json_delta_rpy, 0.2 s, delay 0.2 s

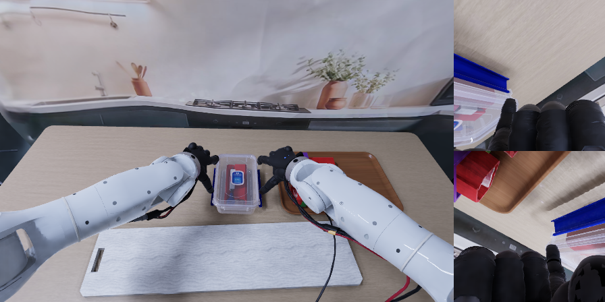R 571 -154 71, 4 34 -94, -100 -2 -6, 87, tips -39 -99 209, -31 -210 200, -10 -146 111, 0 -145 100, 18 -139 91. L 576 69 75, 5 -27 -96, 99 -8 7, 87, tips -21 91 211, -12 200 208, -2 137 116, 12 137 103, 26 136 94. Camera 84 -9 698, 69 0 -72, -1 -100 0

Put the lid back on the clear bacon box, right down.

{"right": {"position": {"x": -4.4, "y": -5.3, "z": 30.6}, "grip": 0.95}, "left": {"position": {"x": -3.6, "y": 5.7, "z": 30.3}, "rotation": {"roll": 0.1, "pitch": 0.1, "yaw": 0.2}, "grip": 0.92}}
